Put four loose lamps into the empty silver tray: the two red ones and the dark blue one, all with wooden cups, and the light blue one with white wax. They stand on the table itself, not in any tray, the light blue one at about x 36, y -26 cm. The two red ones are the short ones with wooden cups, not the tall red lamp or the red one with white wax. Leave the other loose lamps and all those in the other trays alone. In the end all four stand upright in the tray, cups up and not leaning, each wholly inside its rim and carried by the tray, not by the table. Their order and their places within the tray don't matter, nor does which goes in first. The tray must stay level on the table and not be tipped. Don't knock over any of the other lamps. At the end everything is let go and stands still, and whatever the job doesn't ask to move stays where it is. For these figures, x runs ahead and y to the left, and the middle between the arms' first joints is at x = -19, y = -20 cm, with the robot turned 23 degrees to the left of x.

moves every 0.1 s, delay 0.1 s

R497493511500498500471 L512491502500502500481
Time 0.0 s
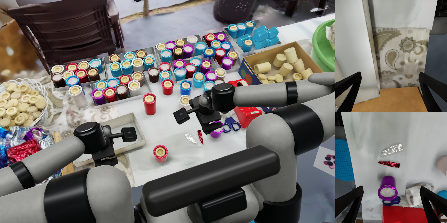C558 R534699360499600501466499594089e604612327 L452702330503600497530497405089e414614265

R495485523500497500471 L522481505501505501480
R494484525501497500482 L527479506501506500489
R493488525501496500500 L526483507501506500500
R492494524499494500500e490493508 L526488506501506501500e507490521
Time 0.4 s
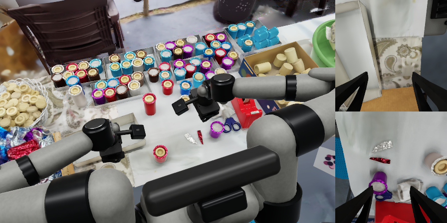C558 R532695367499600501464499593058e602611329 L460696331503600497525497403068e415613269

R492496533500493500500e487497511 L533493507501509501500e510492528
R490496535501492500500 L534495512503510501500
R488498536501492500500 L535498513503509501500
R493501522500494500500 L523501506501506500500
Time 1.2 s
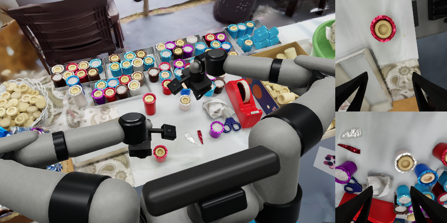C558 R527694391500600500448500586059e594615337 L483695334501600498504497400068e422614288

R492502517500495500500 L520502507502504500500
R493501521500494500500 L520506507501504500500
R493500529500494500500 L521516506501504500500
R493500528500494499500 L516523504501503500500
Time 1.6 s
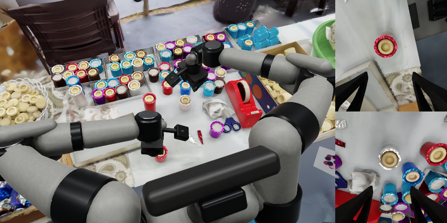C558 R525695401499600500443499582059e589618341 L492697336500600499497499400068e427616297

R491504526500494499500 L507528502e508515511
R490507525499495500500 L503528502e506514507
R493513518499496500500 L502517502
R496517510500497499500 L503507500
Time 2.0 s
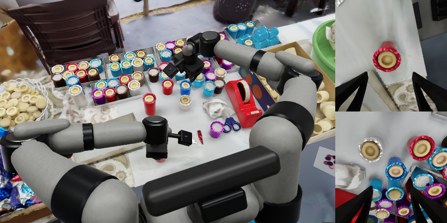C558 R522696412499600500438499579059e582623345 L494706336499600499496499400068e430621301

R497517505 L503501502
R497510503 L501500503
R498507503 L501500503
R498506503 L501500503
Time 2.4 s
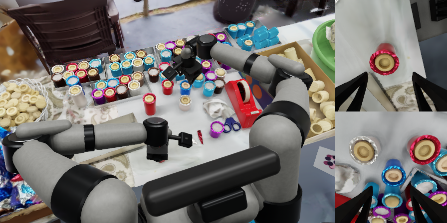C558 R522703413500600498437502578059e579627347 L494707336499600498496498400068e430622301

R498506503 L501500502
R498507502
R499506502
R499505502
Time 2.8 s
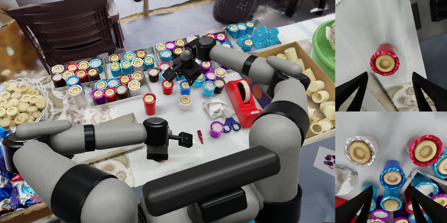C558 R522705413500600499437501578059e579628347 L495708336500600499496499400068e430622301

R499504502 Le502494502
R499504502 Le502494502
R498504502
R498502502
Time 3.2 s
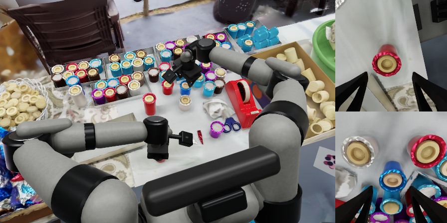C558 R522707413500600499437501578059e578629347 L495707337500600500496500400068e431622302

R498500502
R499499502
R499499502
R499499502
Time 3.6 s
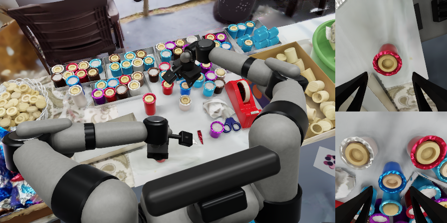C558 R521708413500600499437501577059e578629347 L495707337500600500496500400068e431621302

hold
hold
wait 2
R502508502500499500505 L501509503
R504516504500500500505 L503517505
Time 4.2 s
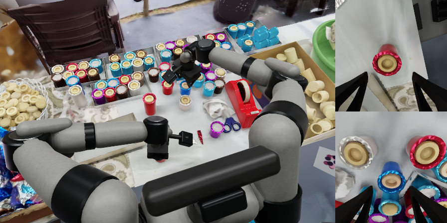C558 R521708414500600499436500577059e578629347 L495707337500600500496500400068e431621302

R504521502 L503521503
R501523499 L503522499
R498519499 L502518499
R498514499 L501515500
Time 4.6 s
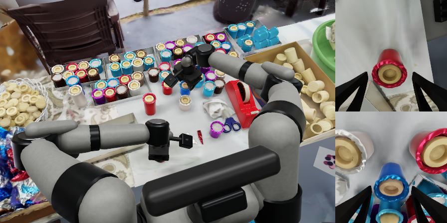C558 R523714415500600500436500577062e576633347 L495714338500600500496500400068e432626304

R499507500500500501475 L501508501500500500468
R500502500500500501475 L501504500500500500468
R501500501500500500484 L501501500500500500480
R501500501500500500493 L500501500500500500494
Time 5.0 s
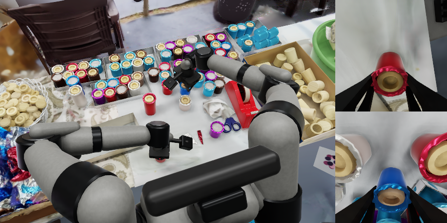C558 R522718415500600500436500577044e575635347 L496718338500600499496499400044e433628304

R501500501500500500493 L500501500500500500494
R500499500500500500493 L500501500500500500494
R500480500 L500481500500500500504
R500461500 L500462500
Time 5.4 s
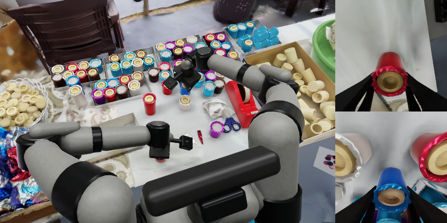C558 R522718414500600500435500576044e576634347 L496717338500600499495499400043e433627304

R502449500 L499448501
R505445504 L495449503
R506468501 L495470499
R505488500 L496489499
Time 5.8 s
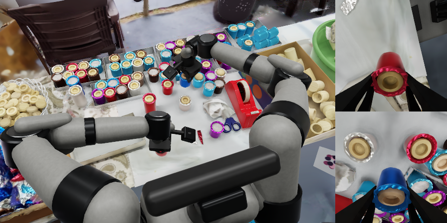C558 R521701415499600501434499575044e579627347 L497700339500600500494501400043e431618303

R503500498 L497499498
R503503496498502499490 L497500497
R503502496 L498500497
R502502496498501499504 L498500498
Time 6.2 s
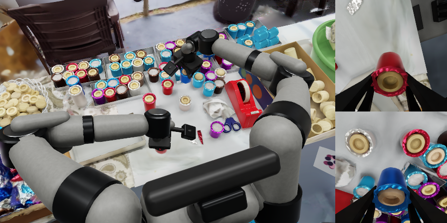C558 R522698416499600502435498576044e579625347 L497699339500600501494501400043e431616302

R501501497 L498500499
R501500499499500500490
hold
R501500500500500500504
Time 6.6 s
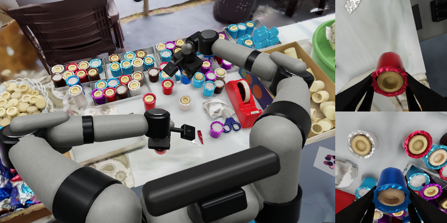C558 R522699415500600500436499576044e579625347 L496699339500600500495500400043e431616302

hold
R501500500500500500490
hold
R500500500500500500504
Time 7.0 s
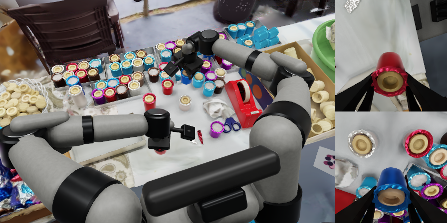C558 R522699415500600500436500577044e579625347 L496699339500600500495500400043e431615302

L485499501500498500500
R500500500500500500490 L470499502500496500500
L461499504501495500500
R500500500500500500504 L474499503501497500500
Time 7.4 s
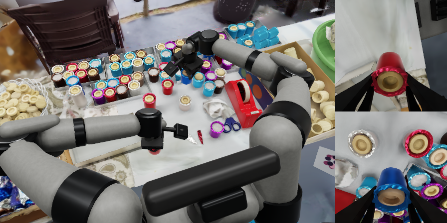C558 R522699415500600500436500577044e579625347 L491699339500600499498499400043e428614298

L475499503500496500500
R500500500500500500490 L471499504501495500500
L461499505501493500500
R500500500500500500504 L472499505501495500500
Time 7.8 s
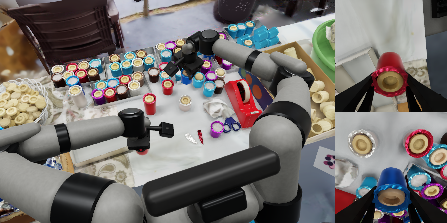C558 R522699415500600500436500577044e579625347 L480699338500600498504498400043e424611290

L472498506501495501500
R500500500500500500490e497494501 L470499505501494500500e496489484
Re497494501 L461498507501492501500
R499499502501500500504 L471498506502494501500
